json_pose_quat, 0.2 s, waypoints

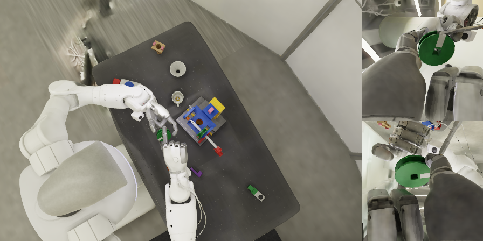R 375 33 290, 18 74 -65, -54 -48 -69, 54, tips -54 -66 198, -51 -131 198, -23 -77 97, -4 -81 91, 15 -88 82. L 372 52 283, -40 -83 39, 71 -56 -43, 73, tips -54 57 200, -53 143 199, -21 75 100, -1 76 94, 18 83 84. Camera 385 -87 1322, 8 14 -99, 87 -50 0
{"right": {"position": [0.375, 0.033, 0.290], "rotation": [0.417, -0.858, 0.298, 0.037], "gripper": 0.054, "thumb": [-0.054, -0.066, 0.198], "index": [-0.051, -0.131, 0.198], "middle": [-0.023, -0.077, 0.097], "ring": [-0.004, -0.081, 0.091], "little": [0.015, -0.088, 0.082]}, "left": {"position": [0.372, 0.052, 0.283], "rotation": [0.256, 0.382, 0.396, -0.795], "gripper": 0.073, "thumb": [-0.054, 0.057, 0.200], "index": [-0.053, 0.143, 0.199], "middle": [-0.021, 0.075, 0.100], "ring": [-0.001, 0.076, 0.094], "little": [0.018, 0.083, 0.084]}}

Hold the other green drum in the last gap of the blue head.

{"right": {"gripper": 0.011, "thumb": [-0.054, -0.066, 0.199]}, "left": {"position": [0.371, 0.049, 0.284], "rotation": [0.254, 0.381, 0.397, -0.796], "gripper": 0.076}}
